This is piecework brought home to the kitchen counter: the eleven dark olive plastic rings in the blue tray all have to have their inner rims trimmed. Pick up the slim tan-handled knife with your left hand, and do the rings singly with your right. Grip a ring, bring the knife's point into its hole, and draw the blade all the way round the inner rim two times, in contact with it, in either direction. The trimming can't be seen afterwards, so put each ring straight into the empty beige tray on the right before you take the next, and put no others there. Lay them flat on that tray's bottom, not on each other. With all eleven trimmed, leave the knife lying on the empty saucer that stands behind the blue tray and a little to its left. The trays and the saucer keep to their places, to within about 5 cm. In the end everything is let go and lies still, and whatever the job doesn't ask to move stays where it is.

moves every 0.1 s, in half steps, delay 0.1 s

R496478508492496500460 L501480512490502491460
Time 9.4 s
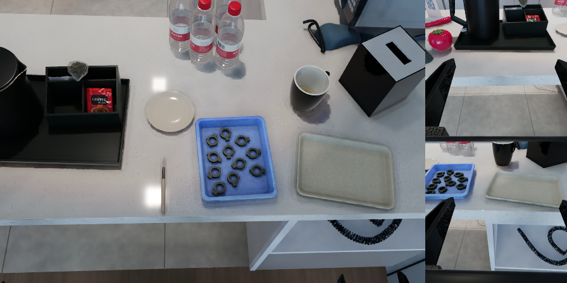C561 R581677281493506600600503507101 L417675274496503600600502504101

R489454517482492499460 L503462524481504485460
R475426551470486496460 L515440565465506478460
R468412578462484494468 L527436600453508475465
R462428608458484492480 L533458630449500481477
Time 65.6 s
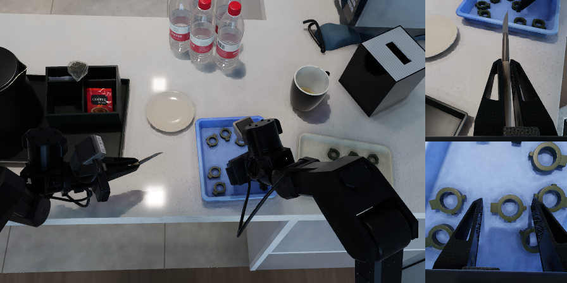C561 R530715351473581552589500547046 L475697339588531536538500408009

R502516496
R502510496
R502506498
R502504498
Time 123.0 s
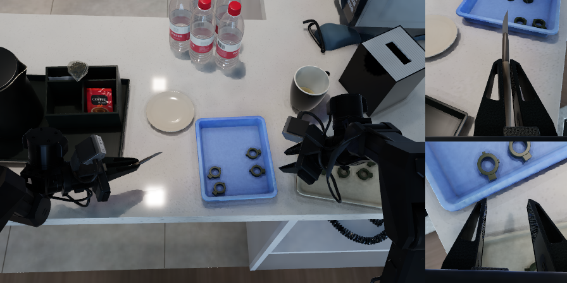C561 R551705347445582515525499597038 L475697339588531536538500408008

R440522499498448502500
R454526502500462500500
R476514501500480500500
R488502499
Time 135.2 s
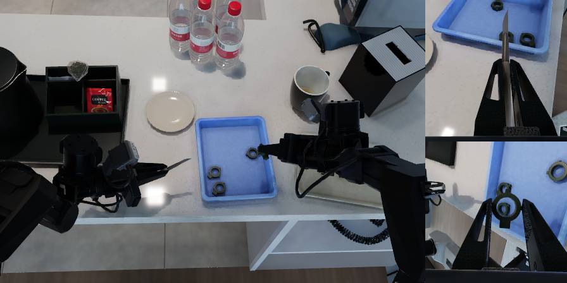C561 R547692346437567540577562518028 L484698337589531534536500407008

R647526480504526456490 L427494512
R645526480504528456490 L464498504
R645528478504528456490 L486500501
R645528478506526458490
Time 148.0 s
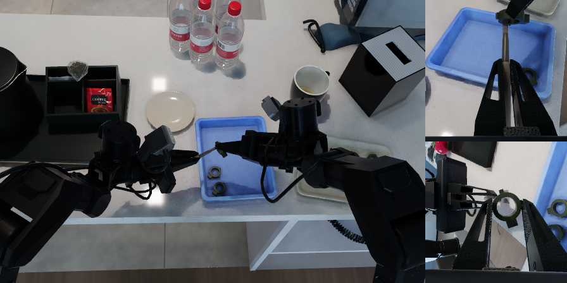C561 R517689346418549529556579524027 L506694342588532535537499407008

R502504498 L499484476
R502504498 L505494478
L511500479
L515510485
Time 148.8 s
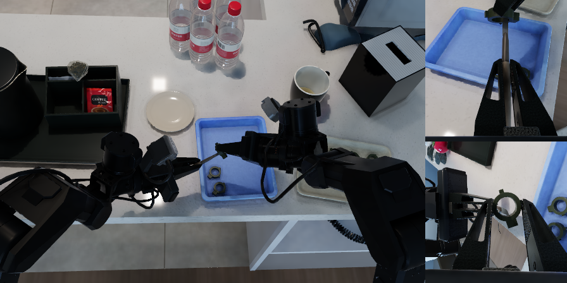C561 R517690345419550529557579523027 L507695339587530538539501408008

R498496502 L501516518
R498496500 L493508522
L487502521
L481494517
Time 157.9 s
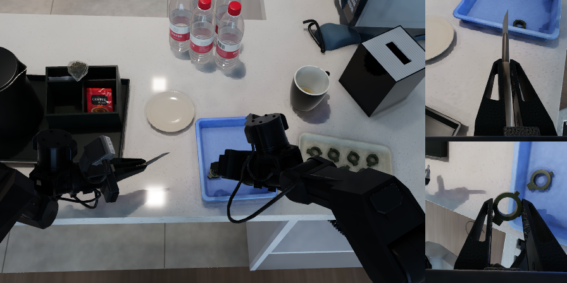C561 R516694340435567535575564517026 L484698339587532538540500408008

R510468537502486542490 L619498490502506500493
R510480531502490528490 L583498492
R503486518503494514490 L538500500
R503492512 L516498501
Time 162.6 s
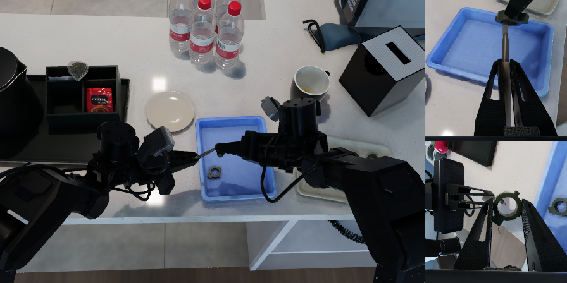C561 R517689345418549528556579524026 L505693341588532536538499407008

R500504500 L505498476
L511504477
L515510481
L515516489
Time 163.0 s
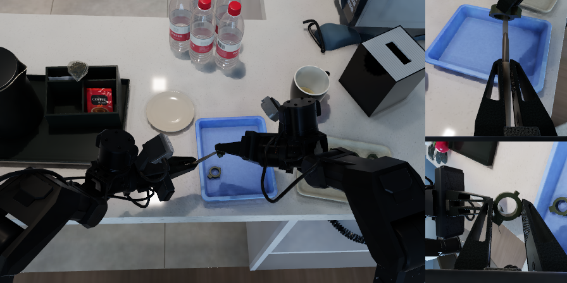C561 R517689345418550528557579524026 L506694339587532538540501408008

L514522497
L514526503
L509520511
L505512518
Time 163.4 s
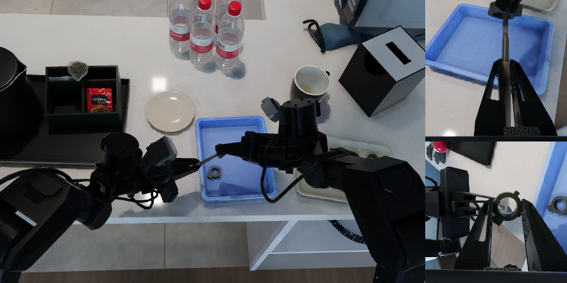C561 R517690345419551529557578523026 L507696340587531537539501408008

L497504522
L491500520
L485492515
L483484511
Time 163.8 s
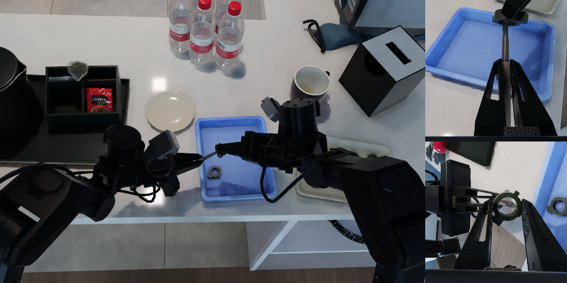C561 R517690345419550529557579524026 L508696342588531535537500407008

L488490493
L497494480
L499498480
L501498488
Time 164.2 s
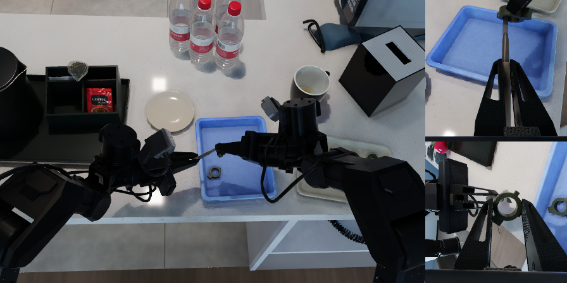C561 R517689345418550529557579524026 L506695341588532536538500408008

L500496496
hold
hold
hold
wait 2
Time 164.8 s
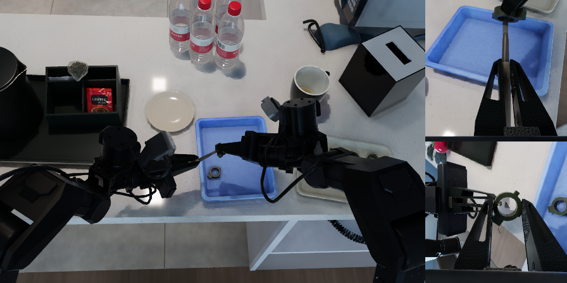C561 R517689345418550529557579524026 L506695341588532536538500408008

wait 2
R522494507500502498490 L484510493
R541486514 L467516486
R585494515501512482490 L429524484
R618506508502518466490 L396520490
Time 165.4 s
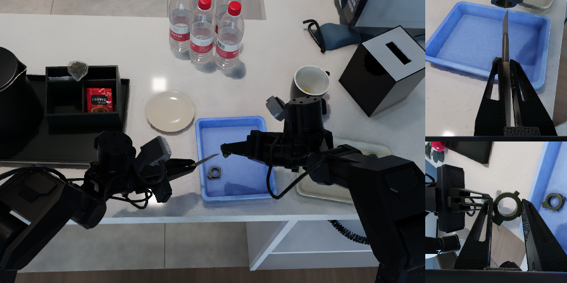C561 R524690346422555530562575522026 L501697337588531535536500407008

R634518497500524456490 L378510503
R635526493499526452490 L375498513
R633530485499528448490 L401492517
R633534483499528446490 L427494514
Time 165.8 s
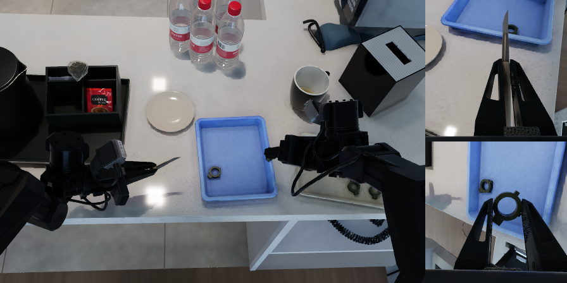C561 R551695345452577541587549510026 L479698338588531536538501407008

R631534481499528446490 L466498506
R633534481497528448490 L486500501
R621550481496524454490 L496502500
R613566482498522458490
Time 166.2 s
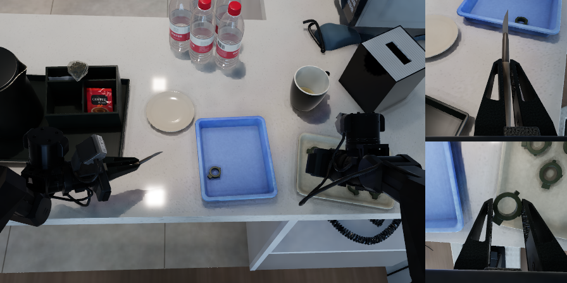C561 R576702342492588546599513492026 L475698339588531537538501408008

R573576486497514474490
R539580488497508490490
R516558493
R508538492
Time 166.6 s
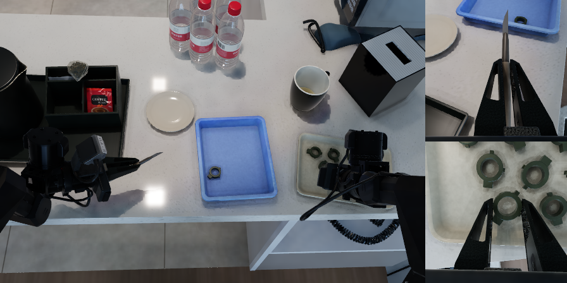C561 R586716341505589545599501486026 L475698339588531536538501407008

R504514498
R504506500
R504502500
R504502500
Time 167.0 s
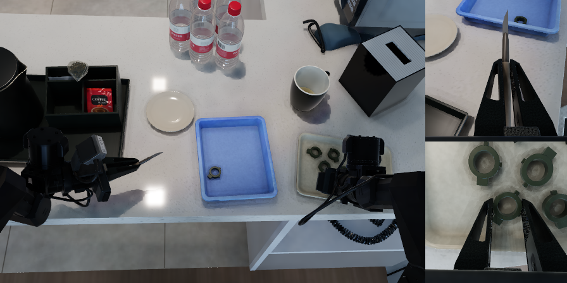C561 R586717341506589546599501486026 L475698339588531536538500408008

R504502500
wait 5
R500494498498500498514
R500486498498500500513
R486450501500484502510
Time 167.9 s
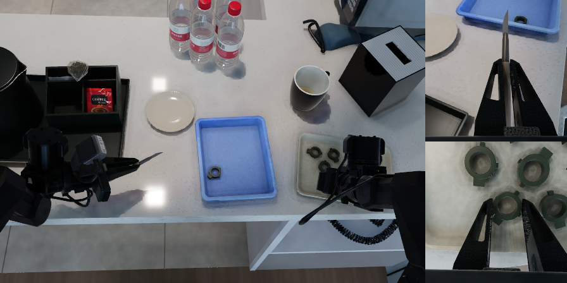C561 R587717340507590544599500485036 L475698339588531536538500408008

R472418506504468502500
R441420517510450505500
R413446517510436507500
R401478511506430506500
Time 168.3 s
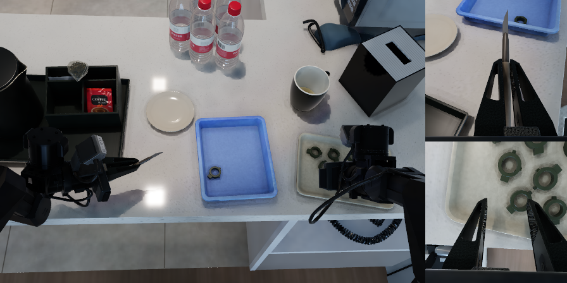C561 R577705341490588545598502519037 L475698339588531536538500408008

R405490509506430506500
R411496507506432506500
R413496507504432506500
R413496507504432504500
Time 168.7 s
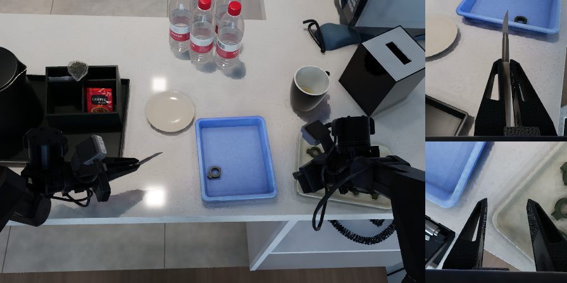C561 R560705342465586537577504564037 L475698339588531536538500408008

R413496509506430504500
R413496509504430506500
R415496509504432506500
R411496509504432506500
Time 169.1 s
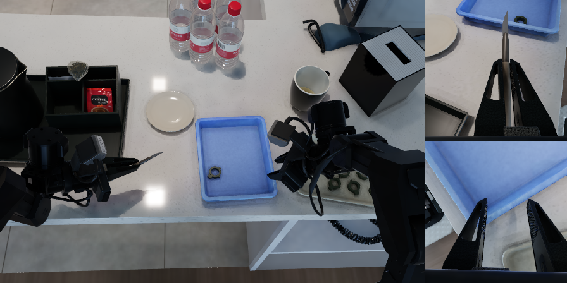C561 R544705342449584517536503593037 L475698339588531536538500408008

R405496509504430506500
R399502511504430506500
R395510510504432506500
R411524509504446504500
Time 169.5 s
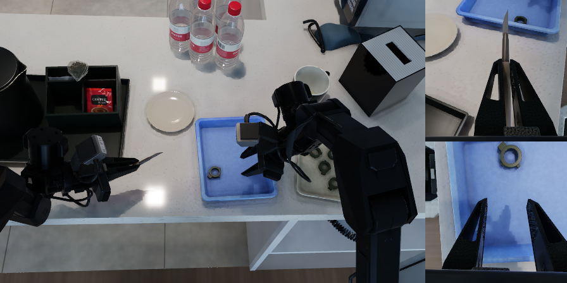C561 R524706343444582490483501599037 L475698339588531536538500408008

R430534506504462504500
R462520504502480502500
R484504503500494502500
R494492502
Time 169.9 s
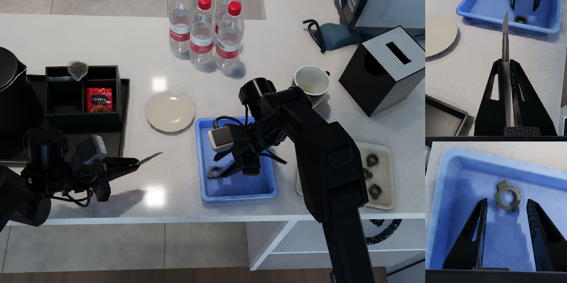C561 R518711344446582482471501596037 L475698339588531536538500408008

R494490500
R494492500
R496492500
R496494500
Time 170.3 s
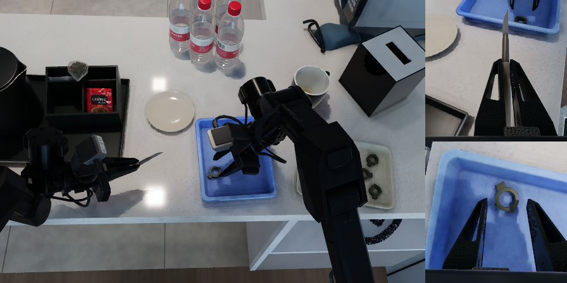C561 R518710344445582483471501596037 L475698339588531536538500408008

R498496500
hold
hold
R494516498
R488532495
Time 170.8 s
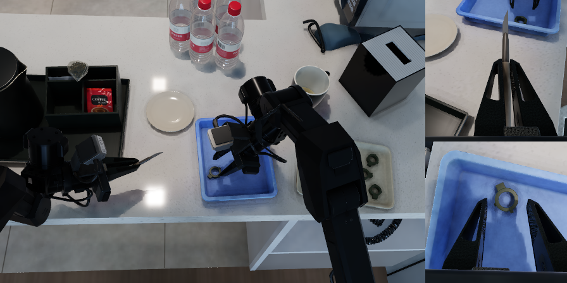C561 R517710344444582484470499596037 L475698339588531536538500408008

R492534492
R498530492
R502524496
R502522498
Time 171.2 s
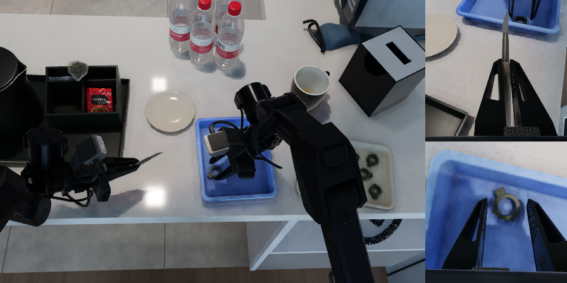C561 R516716344444581484470499595037 L475698339588531536538500408008

R502516498
R502510498
R502506500
R500504500
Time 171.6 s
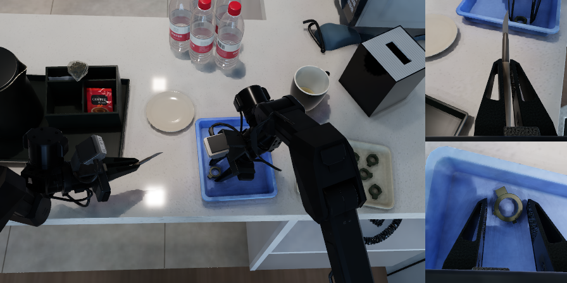C561 R516717343445582483470499595037 L475698339588531536538500408008

R502504500
hold
hold
R500502500500500498463
R500502500500500498463
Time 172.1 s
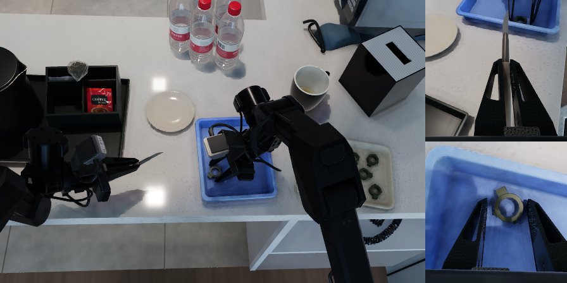C561 R516717343445582483470500595027 L475698339588531536538500408008

R500502500500500500474
R500502498500500500474
R500478498500500500474
R500454498
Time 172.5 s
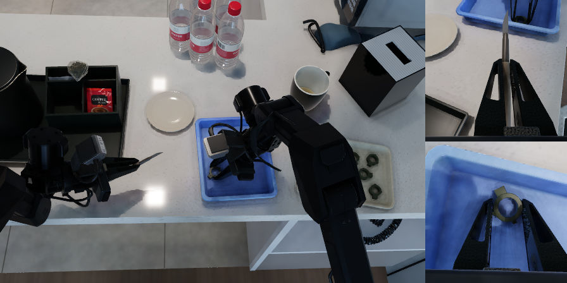C561 R516717343445582482470501595027 L475698339588531536538500408008

R498444504490520507490
R496444506479538513490
R502456504471546514490
R508466504469550514490
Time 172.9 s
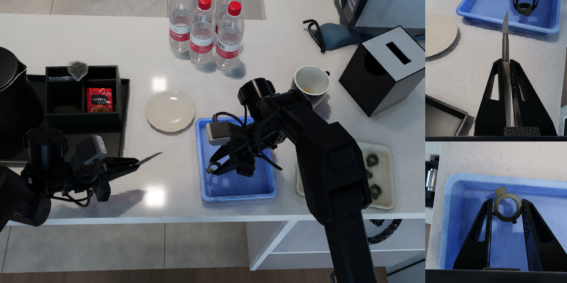C561 R515707343436575484491514599027 L475698339588531536538500408008

R508472504469552516490
R506472502469550516490
R506474500469550516490
R506474500469550516490
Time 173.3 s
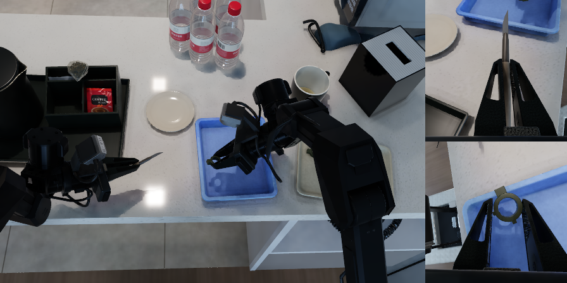C561 R515701344424564494525538589027 L475698339588531536538500408008

R508474498469550516490
R508472500469552516490
R508472498469550514490 L528500500
R506472498471550514490 L558500497
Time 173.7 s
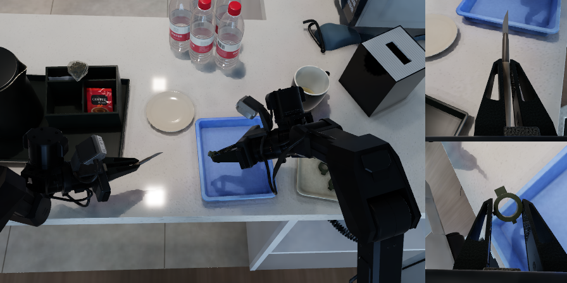C561 R515696345417555509548562562027 L475698339587532537539500408008

R506472500471550514490 L606498494
R506470498471548516490 L639498491
R502474498479536513490 L619498490500506498493
R502478496488524507490 L585500489500506498493
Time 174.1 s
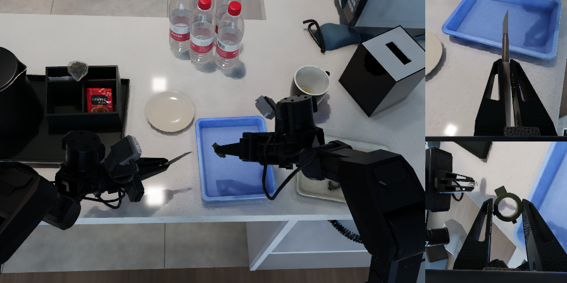C561 R517691346418551526557577529027 L497697338588531536538500407008

R500488498494512504490 L538502498
R500494498 L516502499
L504502500
hold
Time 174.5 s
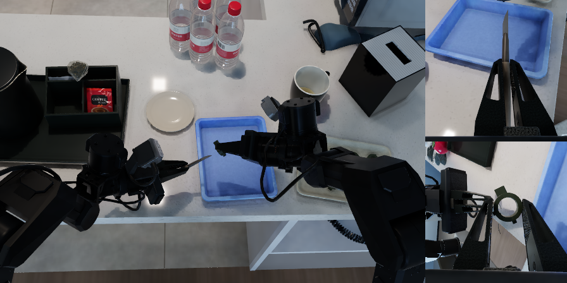C561 R517689346418550529557579523027 L501698338588531536538501407008

hold
hold
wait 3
L510496505
L520494509
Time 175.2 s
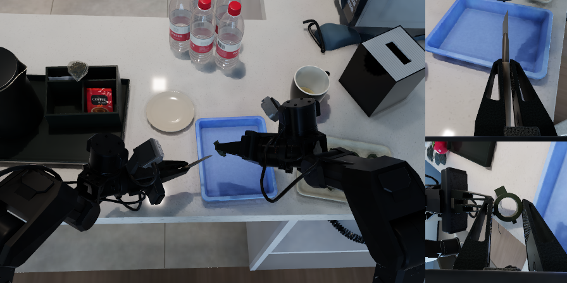C561 R517689346418550529557579523027 L501698339588531536538500408008

L527490512
L529488512
L522488499
L513490485
